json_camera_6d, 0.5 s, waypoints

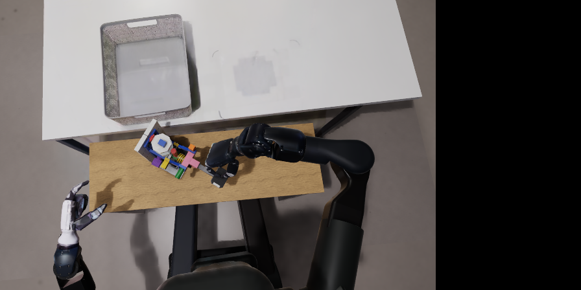R 8 97 934, -6 89 45, -94 -21 29, 0, tips -53 97 156, -57 123 167, -48 91 112, -66 101 104, -85 106 97. L -340 139 871, 83 -55 4, -54 -83 -16, 69, tips -5 80 163, -6 166 169, 13 109 112, 26 107 111, 47 108 113. Camera 1061, -1 -22 -97
{"right": {"position": [0.008, 0.097, 0.934], "rotation": [-0.348, 0.401, -0.847, -0.935, -0.210, 0.285], "gripper": 0.000, "thumb": [-0.053, 0.097, 0.156], "index": [-0.057, 0.123, 0.167], "middle": [-0.048, 0.091, 0.112], "ring": [-0.066, 0.101, 0.104], "little": [-0.085, 0.106, 0.097]}, "left": {"position": [-0.340, 0.139, 0.871], "rotation": [-0.120, -0.113, 0.986, -0.539, -0.827, -0.160], "gripper": 0.069, "thumb": [-0.005, 0.080, 0.163], "index": [-0.006, 0.166, 0.169], "middle": [0.013, 0.109, 0.112], "ring": [0.026, 0.107, 0.111], "little": [0.047, 0.108, 0.113]}}

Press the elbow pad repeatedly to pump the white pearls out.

{"right": {"position": [0.010, 0.104, 0.953], "rotation": [-0.347, 0.400, -0.848, -0.936, -0.205, 0.286], "gripper": 0.000, "thumb": [-0.053, 0.097, 0.157], "index": [-0.057, 0.123, 0.167], "middle": [-0.048, 0.091, 0.112], "ring": [-0.066, 0.101, 0.104], "little": [-0.085, 0.106, 0.097]}, "left": {"position": [-0.340, 0.139, 0.871], "rotation": [-0.120, -0.113, 0.986, -0.540, -0.826, -0.160], "gripper": 0.072, "thumb": [-0.005, 0.080, 0.163], "index": [-0.006, 0.166, 0.169], "middle": [0.013, 0.109, 0.112], "ring": [0.026, 0.107, 0.111], "little": [0.047, 0.108, 0.113]}}
